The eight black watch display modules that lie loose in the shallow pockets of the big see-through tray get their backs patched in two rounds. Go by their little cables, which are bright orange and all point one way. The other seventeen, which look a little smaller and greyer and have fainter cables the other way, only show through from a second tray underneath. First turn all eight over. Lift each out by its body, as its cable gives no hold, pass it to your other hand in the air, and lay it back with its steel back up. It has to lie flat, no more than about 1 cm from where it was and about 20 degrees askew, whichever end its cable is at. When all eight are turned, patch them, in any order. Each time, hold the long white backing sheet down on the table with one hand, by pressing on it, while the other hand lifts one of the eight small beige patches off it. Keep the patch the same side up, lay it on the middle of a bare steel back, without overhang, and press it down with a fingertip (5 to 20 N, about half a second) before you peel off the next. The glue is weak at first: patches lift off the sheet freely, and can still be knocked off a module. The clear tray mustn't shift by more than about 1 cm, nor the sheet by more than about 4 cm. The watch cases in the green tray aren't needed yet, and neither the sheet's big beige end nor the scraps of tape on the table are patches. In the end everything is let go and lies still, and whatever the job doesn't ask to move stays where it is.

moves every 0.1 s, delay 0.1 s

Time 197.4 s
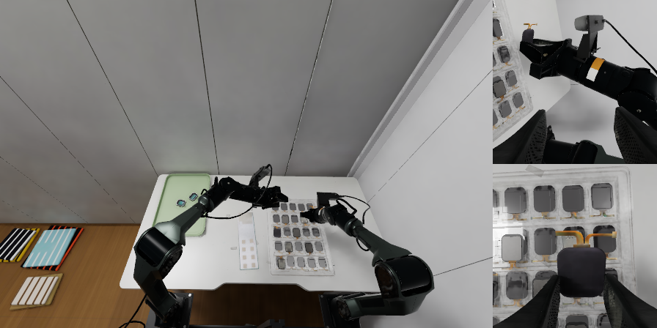C549 R577710354498590544600503499033 L535664342591542505543410490048

R474452507525494506500 L490465470481492486500
R474453503523493507500 L495471473483493487500
R474453501522493508500 L500476477484494489500
R480465500517494506500 L502485483489496493500
R480465498516494507500 L502493490494498496500
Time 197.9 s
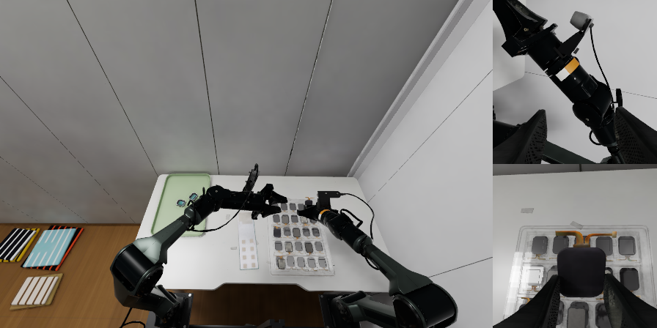C549 R568695356488573567599510507033 L532652332596528507527405515048

R478462495517493508500 L500498495498499498500
R481467495515494507500 L500500496
R479465493515493508500 L500500496
R477463489516492509500 L500499496
R481467490514492507500 L500499496
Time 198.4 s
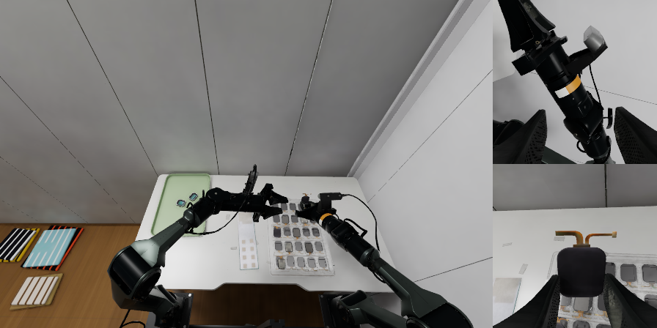C549 R560682353475556579597518518033 L533650331597525508523405522048

R480465487515492508500 L500499497
R478463484516491509500
R481468486513492508500
R480467483514491509500
R479466478514490510500
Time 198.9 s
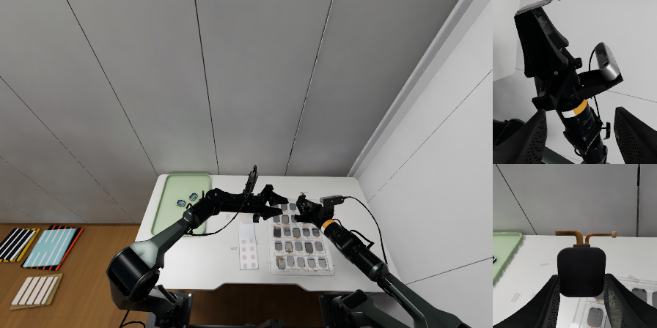C549 R553671348461538584592524532033 L533650330597525508523405521048

R482469480513491509500
R483469479512491509500
R484471479512491508500
R485473478511491508500
R488477483509493507500
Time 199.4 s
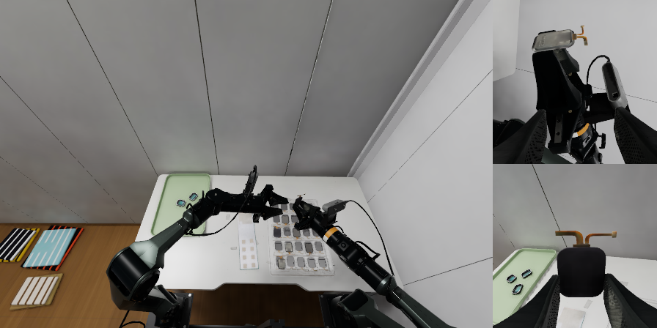C549 R547661340448521583584528546033 L533650330597525508523405521048

R491480485507494506500
R492482486506495505500
R493484487506495505500
R494485488506495504500
R495486490505496504500
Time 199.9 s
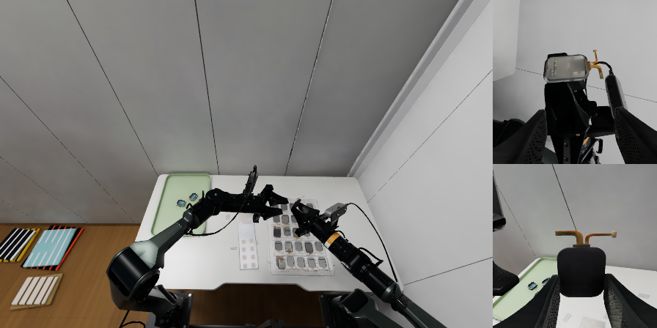C549 R544657335442512580579530553033 L533650330597525508523405521048

R495487490505496503500
R495487490505496503500
R495487490505496503500
R495489492504497502500
R497491494503498502500
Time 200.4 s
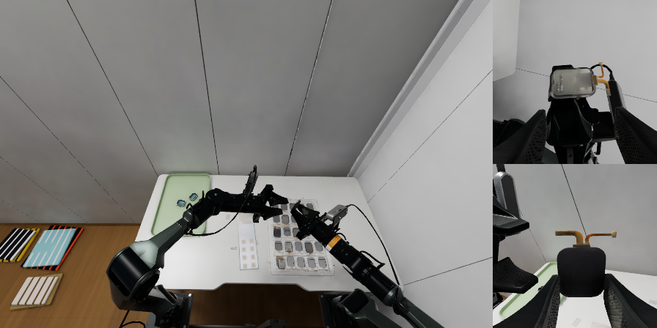C549 R542654332438507578576532557033 L533650330597525508523405521048

R498492496503498501500
R499492497503499501500
R499492497503499501500
R499492497503499501500
R499494498
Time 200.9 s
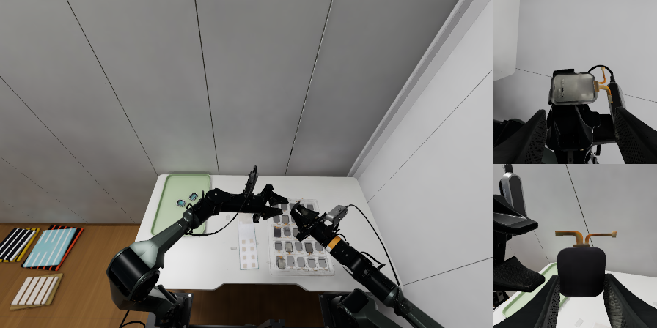C549 R542654331437506577575531559033 L533650330597525508523405521048

R499495499
R500497499
hold
hold
hold
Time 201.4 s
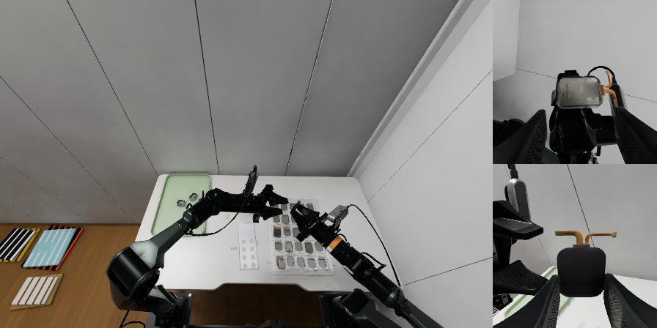C549 R541652331437504577574531559033 L533650330597525508523405521048

hold
L507502501500500500512
L514503501500501500512
L512503502500501500506
L513504504
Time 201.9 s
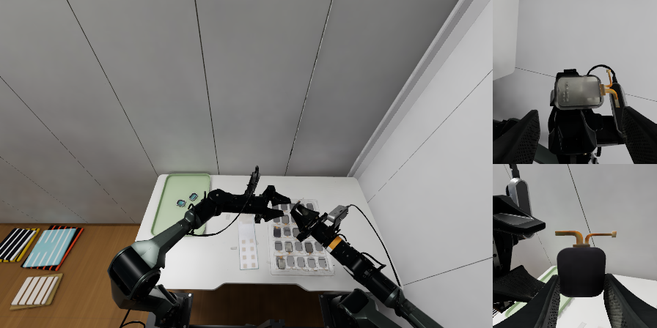C549 R541652331436504577574531560033 L534650329597525507523405520059

L513503504
L514503504501501500500
L512503504
L509502504
L508502504
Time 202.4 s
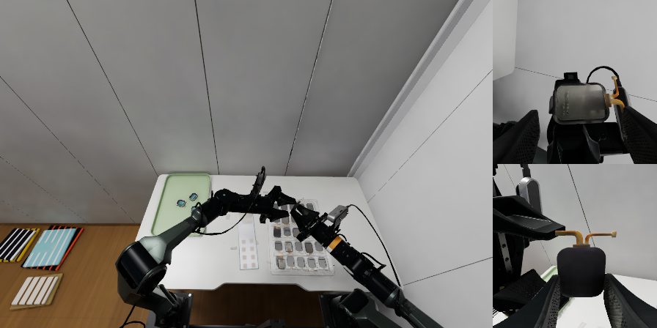C549 R541652331436504577574531560033 L539652330597525506523405520059

L509502503
L510503503
L510503503
L507502504
L504501504
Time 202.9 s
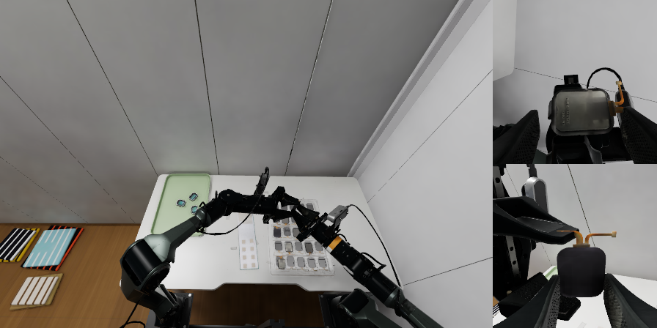C549 R541652331436504577574531560033 L542652330597525506523405520059

L503500503
L502500503
R500500500500500500490 L502501503
L502501503
R500500500500500500504 L502501502
hold
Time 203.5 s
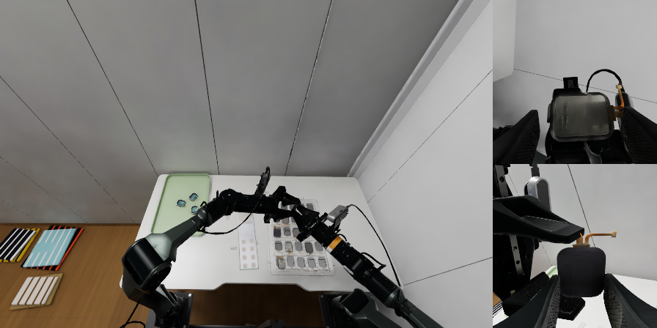C549 R541652331436504577574531560033 L543653330597525506523405520059

R500500500500500500490
hold
R500500500500500500504
L500500500500500500475
R500500500500500500490 L500500500500500500475
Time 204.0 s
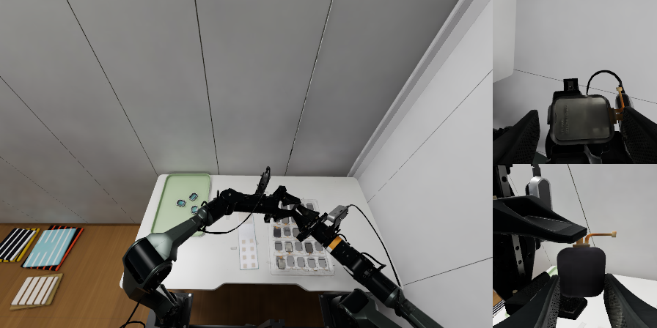C549 R541652331436504577574531560033 L543653331597525506523405520053

L500500500500500500487
R500500500500500500504 L500500500500500500493
L500500500500500500493
R500500500500500500490 L500500500500500500493
hold
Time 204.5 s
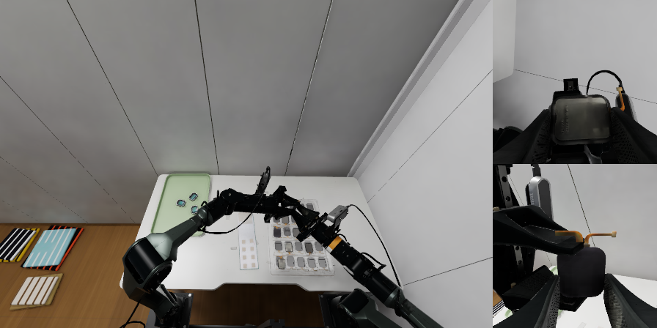C549 R541652331436504577574531560033 L543653331597525506523405520042

R500500500500500500504
hold
R500500500500500500490
R500500500500500500515
R500500500500500500515
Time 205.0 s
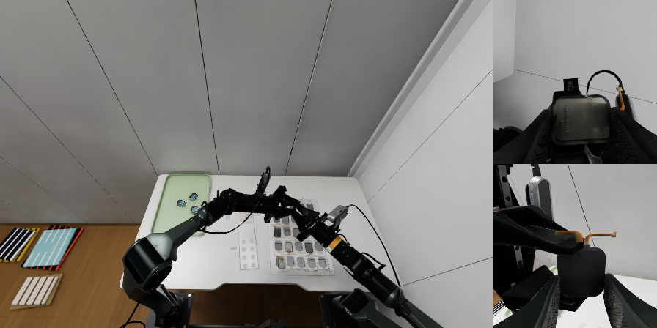C549 R541652331436504577574531560033 L543653331597525506523405520042

R500500500500500500510
hold
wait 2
R505500494
R511499488
R522498498501506497500 L496501501502501501490
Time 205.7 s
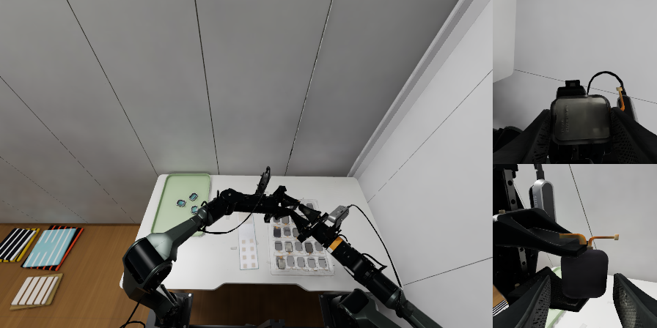C549 R542651329436502577573531561048 L543653331597525506523405520042

R532502513500512493500 L492501502504501501490
R536507526499516489500 L497506506509503503490
R535506532499517488500 L504512509514505504490
R529507530498515488500 L506513509514505505490
R529511531496515488500 L510517509515506505490
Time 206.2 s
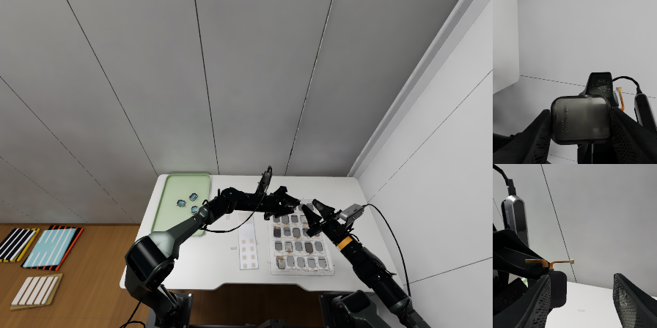C549 R553648335448503585584522550048 L544654333596526506526404510042

R532513533496516487500 L512519510516507505490
R530513530496515487500 L511517510516506505490
R532515530495515487500 L512519509516506505490
R534517531493516487500 L514520508517507505490
R532517527493514488500 L514518507516506505490
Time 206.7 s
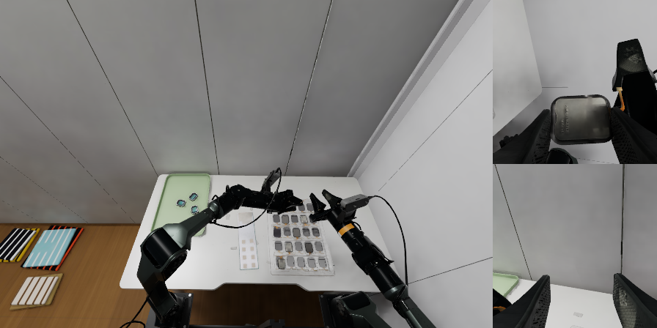C549 R564650346466513593594509534048 L548662338595531504531406487042

R533520526492514488500 L514520508516506505490
R535522526491514487500 L515521509517506505490
R532521523491513488500 L514519508516506505490
R533524522489512487500 L514521507517506505490
R535526521488512486500 L515524507518507505490
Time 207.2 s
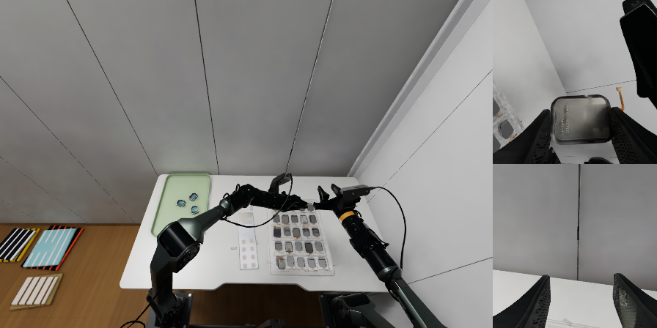C549 R574656356482525595598498519048 L554669341593535504535412467042

R531525518489510488500 L514521506516506504490
R532528516487510487500 L515523506516507505490
R534531515485510488500 L516525507517508505490
R530529512486508489500 L513521506515507504490
R529532510484507489500 L513524505516507504490
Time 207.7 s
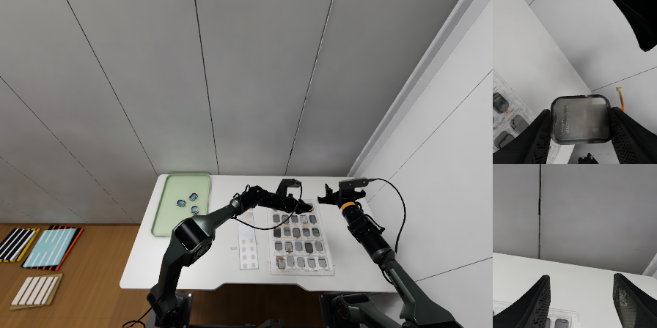C549 R587664364501540592598481507048 L562680344591540503535425443042

R530536509481506489500 L515526505518508505490
R525532507484505491500 L513521504515507504490
R524536504482504492500 L513525504516507504490
R525539504480504492500 L514529504518508505490
R521533502482503493500 L512523503515507504490
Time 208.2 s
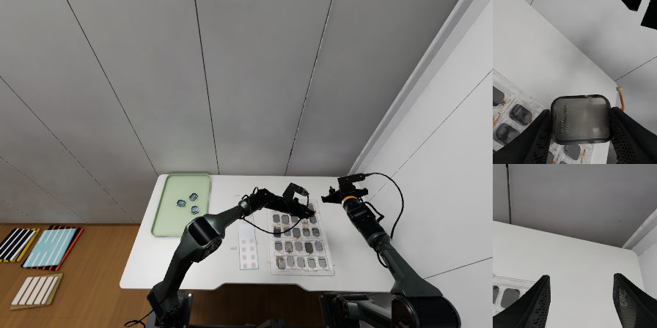C549 R597675368513557581595469507048 L567690346590545501531441425042

R519537499480501494500 L513526502516508504490
R519542498478499494500 L515530502518509504490
R515535497482499495500 L511523502514507503490
R512537495481498497500 L511527501515508504490
R512540494479497498500 L513531501517509504490
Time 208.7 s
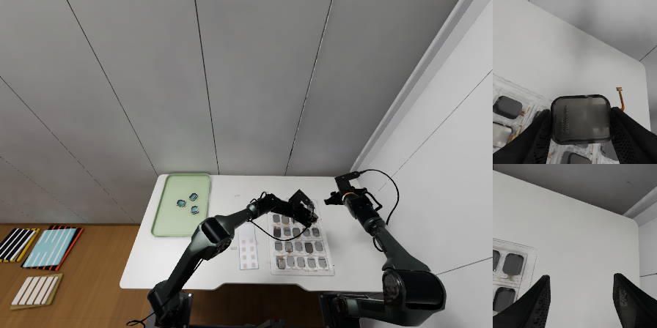C549 R603688369518573566592464515048 L573702347587549501524460412042

R509533494482497498500 L510524501514508503490
R506534492482496500500 L510529500515508504490
R504534491482495501500 L511533499516509504490
R503529492484495501500 L510527500514508503490
R501520492489497501500 L509530498514508503490
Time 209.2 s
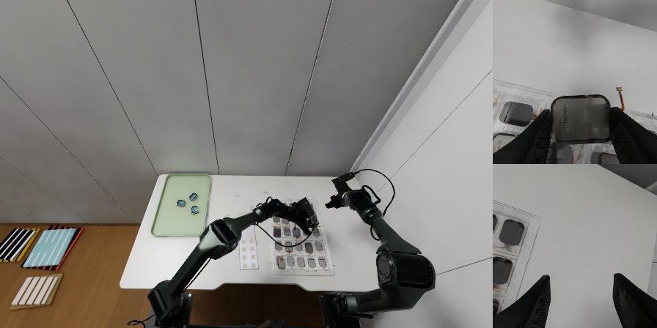C549 R606700369516585550590467529048 L578715347585552501513479403042

R501512494493499501500 L508531498513508503490
R501508495496500501500 L508530499513507503490
R501507495496501501500 L506520499509505502490
R500507495496501501500 L503516499506503501490
R500507495496501501500 L502513500504502501490
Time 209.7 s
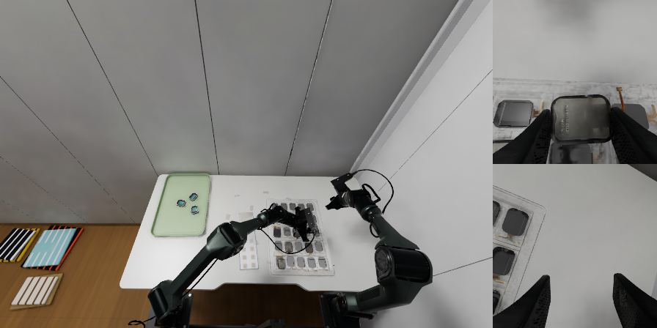C549 R606702368514587546589468532048 L581728346583555501504496400042

R500506495497501501500 L501512500503501500490
R500504497 L501511500
R500502498 L501509499501500500490
R500502499 L501508499
L501508499501501501490
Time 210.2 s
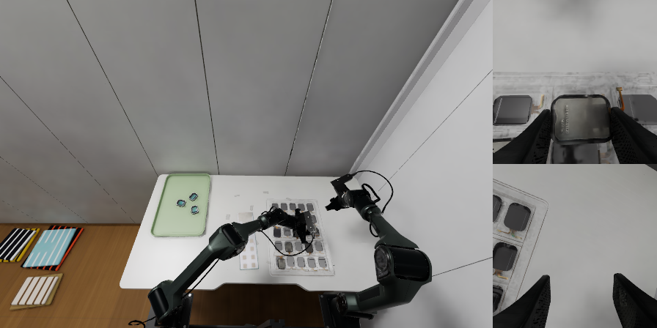C549 R606703367514589544590470532048 L581733346583556501502500400042

L501508499
L501507499
L500504499
hold
L501498500
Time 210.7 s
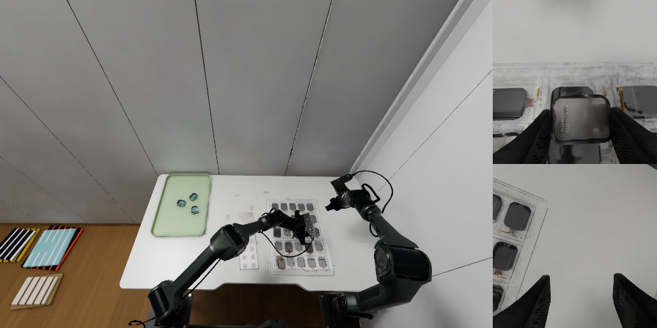C549 R606703367514589544590470532048 L581737346582557501501501400042

L501498500
L501498500
hold
hold
hold
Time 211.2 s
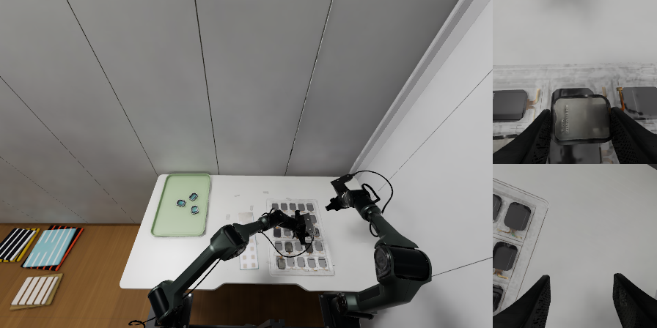C549 R606703367514589544590470532048 L581736346583556501501501400042

L506501500
L512503499
L511504498
L509508497
L508509498
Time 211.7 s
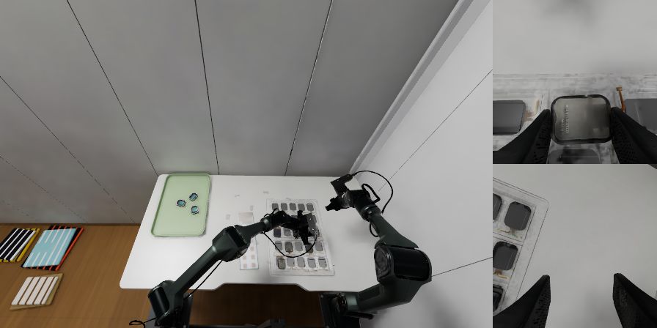C549 R606703367514589544590470532048 L585737346583556501501501400042

L507509500
L506509500
L504507499
L502507498
L500508498
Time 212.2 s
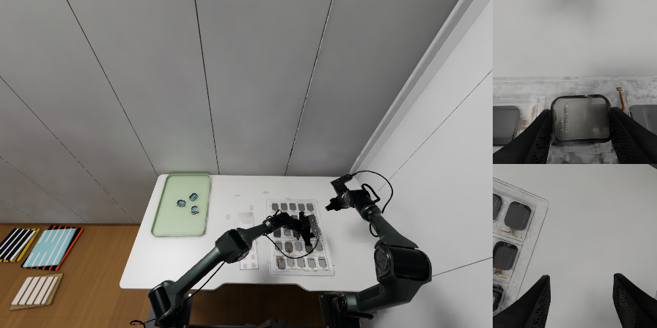C549 R606704367514589544590470532048 L588740346583556502502501400042

L500509498
L500508499
L500505499
hold
hold
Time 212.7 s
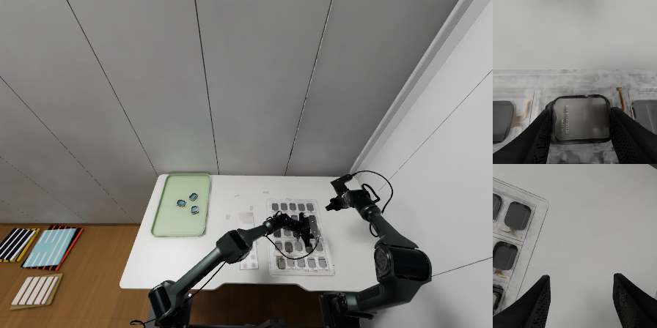C549 R606704367514589544590470532048 L588742346583556502502500400042

hold
L500501499501501500514
L500501499501501500506
hold
L499502500
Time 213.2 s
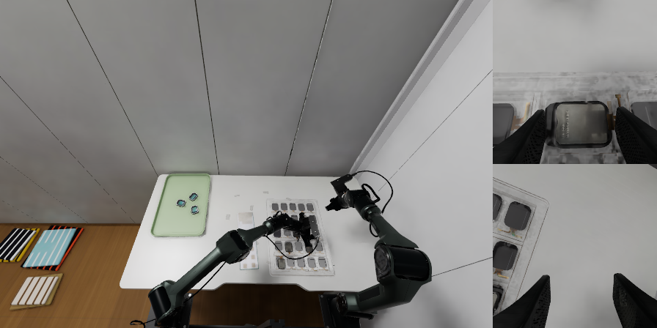C549 R606704367514589544590470532048 L588742346583556502501501400049

L499502500
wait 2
L499495499
L499488500
L492477503498499500500
L486466507497498499500
L481459512494496498500
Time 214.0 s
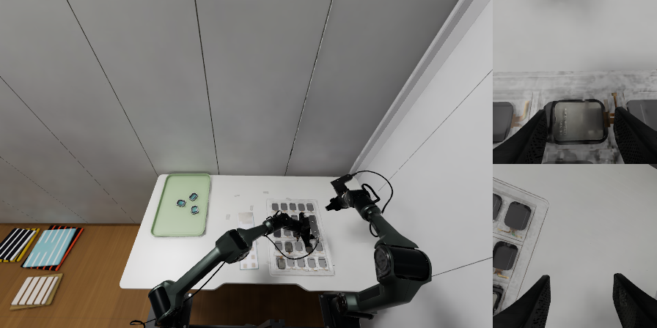C549 R606704367514589544590470532048 L587741345582557501501501400048

L478455516493495497500
L477457519492494497500
R500502500498497499500 L476459517490493497500
R500505499497493499500 L476460515489493496500
R499506499495491499500 L475459514488492496500
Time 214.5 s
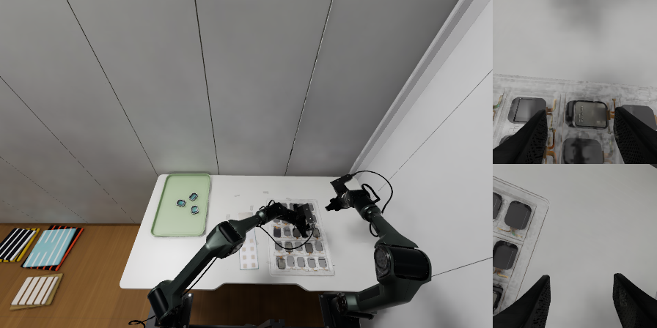C549 R606704367514589543589470534048 L579725351584555501508491401048

R499504500496493499500 L482469510491494497500
R492504500496491499500 L481469510491494497500
R486505500495489499500 L477467509489494497500
R480506500494487498500 L474463510487493496500
R483504500495490499500 L480469509490494496500
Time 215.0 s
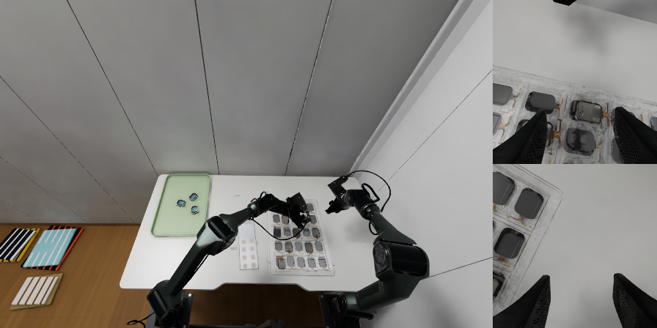C549 R604708366510592538584472546048 L571713354585552501515477404048

R481504500495489499500 L478468509490493496500
R478505499495488499500 L475467508489493496500
R473506498494485498500 L472463506487493496500
R479504499496489499500 L479470505490495496500
R479504498496489499500 L478469505490494496500
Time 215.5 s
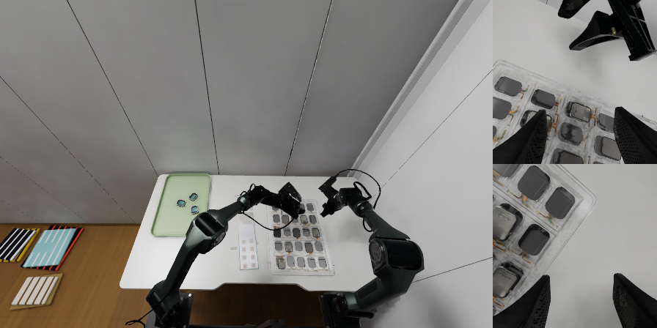C549 R596711365505595532575475561048 L562701358588548503523463410048

R476505497495488499500 L474468504488493496500
R471506496494486499500 L470464503486492496500
R478504497495489499500 L478471502489494496500
R478504496495489499500 L477471502489494496500
R475505495495487499500 L474470501488494496500
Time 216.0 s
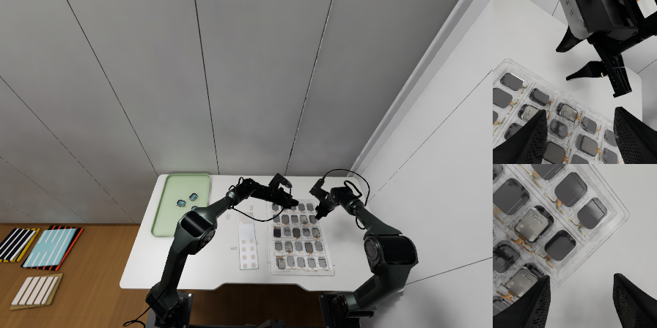C549 R588714363502596526565479573048 L553690360589545504529451418048

R470507494494485499500 L470466499486493495500
R467508492494484499500 L468462497485492494500
R466509491493484498500 L467462497484492494500
R467508491493484498500 L469465496485492495500
R466509489493484498500 L469466493484493495500
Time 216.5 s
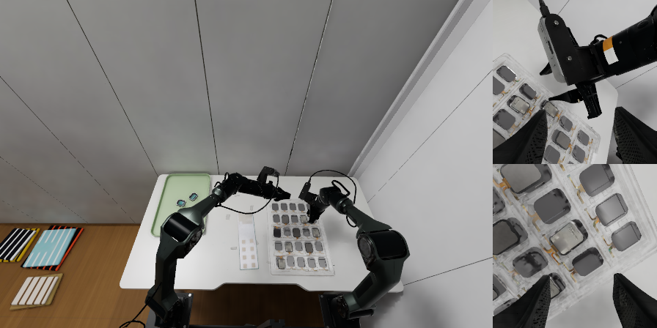C549 R576718360499598518548485586048 L541677359591540506533434433048

R465510487493483498500 L468466491483493494500
R467509488494485499500 L470469491484493494500
R465510486494485498500 L472469489485493494500
R463511485494484498500 L472470488484493495500
R464512485494485498500 L474471487485494495500
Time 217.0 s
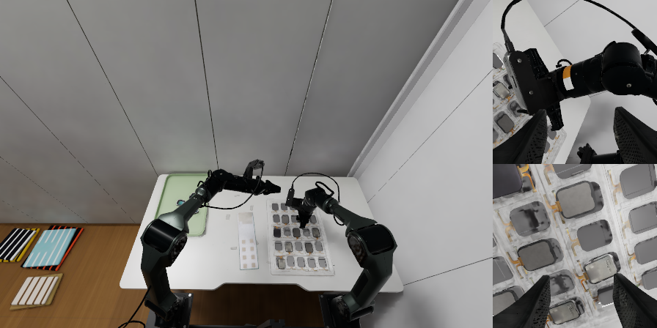C549 R563723355498600509529492595048 L530664356593535508534419452048

R464514485494486498500 L475472486484494495500
R464515485495487498500 L477474484484494495500
R465514486495489498500 L479476484485494495500
R476509490497492499500 L485482489490496496500
R481508494498496499500 L491485490491497496500
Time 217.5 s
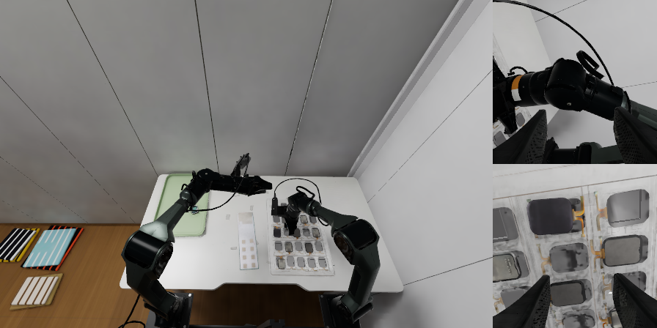C549 R549730349500600501511499599048 L521654351595531509533410473048

R483509497 L496486490491497497500
R483510498499498500500 L497487489491497497500
R484509498 L498487490492497497500
R487506500 L498490492494497498500
R488504502 L499493495497498499500
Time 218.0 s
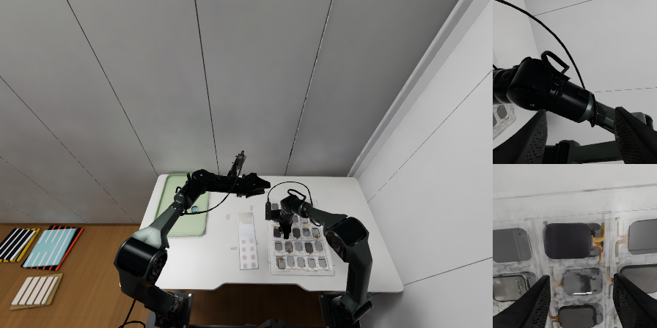C549 R544734346502600498507502600048 L519649348595529510530406484048

R489503503 L499496497
R490504503 L499498498
R490504503 L500498499
R491503503 L500498499
R491503503 L500497499
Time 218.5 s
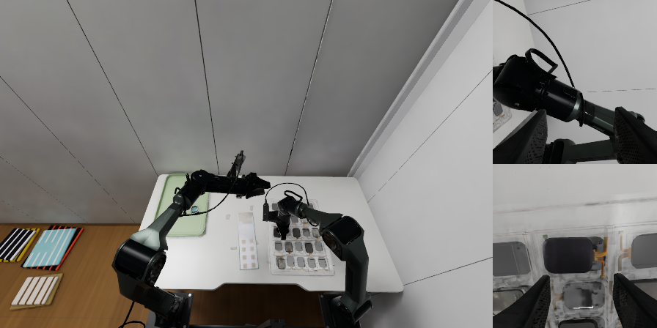C549 R542737347502600498507502600048 L519649347595529510530406486048

R492501502 L499498499
R493499502
R494498502
R495498502
R495498502
R495498503
R496498502
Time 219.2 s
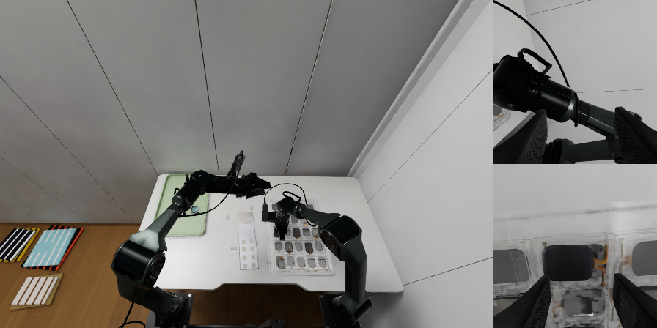C549 R541738347502600498507502600048 L519648346595528511530405486048

R497499501
hold
hold
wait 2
R500505498
R500509497
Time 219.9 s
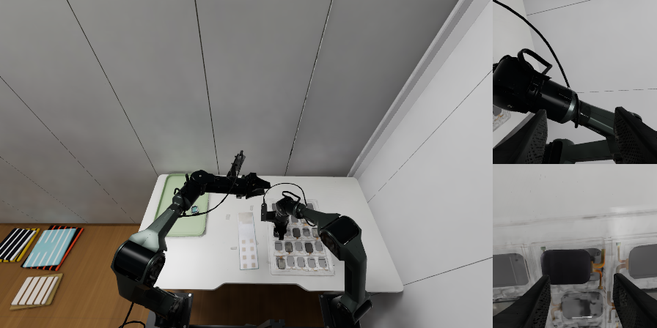C549 R540737347501600499507501600048 L519648346595528511530405486048

R500510495
R501511492
R502510491
R502510491
R502508493
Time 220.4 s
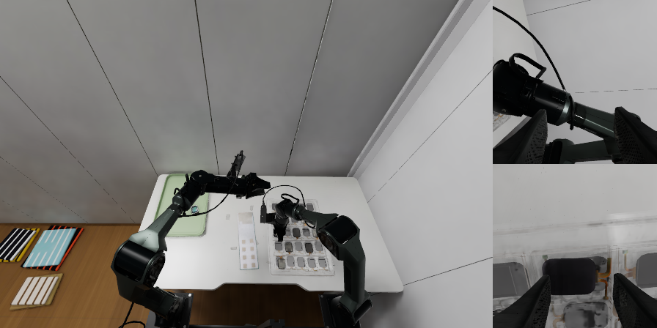C549 R539740346500600500507500600048 L519648346595528511530405486048

R502508494
R502507494
R502506495
R503504495
R503503496
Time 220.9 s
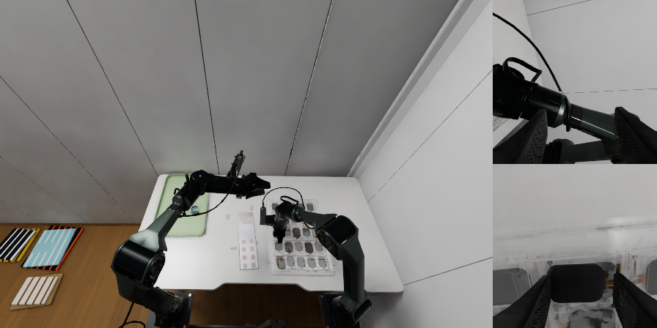C549 R539742345500600500507500600048 L519648346595528511530405486048

R503502496
R503502496
R503502496
R503502497
R503502497
R502502497
R502502497
R502502497
R502502497
R501501498
R501501498
hold
R500498499
R500495499
R500490500
R500486500
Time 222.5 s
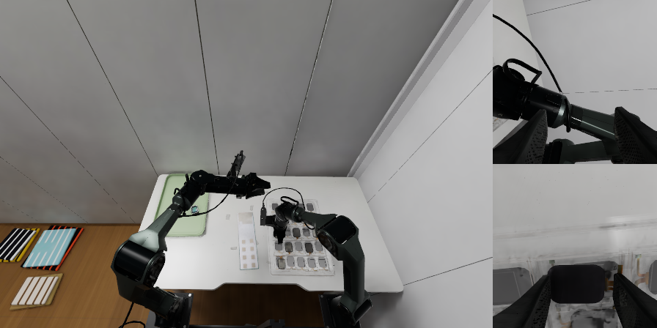C549 R539743344500600500507500600048 L519648346595528511530405486048

R505484503500501500500
R508483507
R510484509502502501500
R509486510502502501500
R503490510503501501500
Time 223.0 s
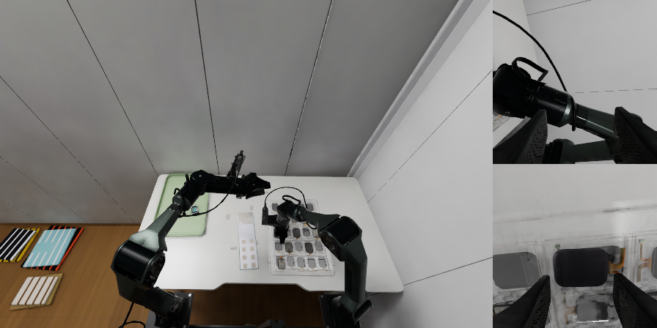C549 R541740343502600497509502600048 L519648346595528511530405486048

R497493508
R493495508
R492497509
R491498509
R492497510503500502500
